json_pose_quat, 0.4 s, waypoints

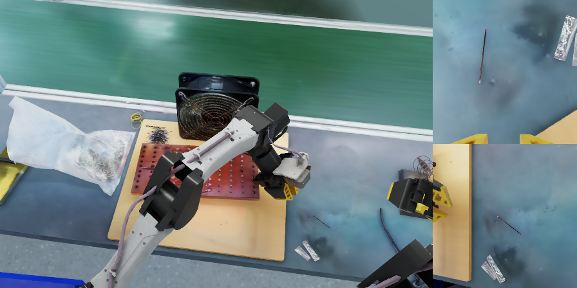R 279 -385 226, 47 46 -76, 0 -86 -52, 94. L 343 -166 77, -40 -63 -67, -87 50 5, 15. Camera -116 -44 968, 54 7 -84, 13 -99 0
{"right": {"position": [0.279, -0.385, 0.226], "rotation": [0.261, -0.935, 0.065, -0.231], "gripper": 0.094}, "left": {"position": [0.343, -0.166, 0.077], "rotation": [0.361, 0.466, -0.787, 0.184], "gripper": 0.015}}

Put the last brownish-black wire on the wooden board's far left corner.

{"right": {"rotation": [0.261, -0.935, 0.064, -0.232]}, "left": {"position": [0.337, -0.196, 0.060], "rotation": [0.370, 0.449, -0.789, 0.198], "gripper": 0.014}}
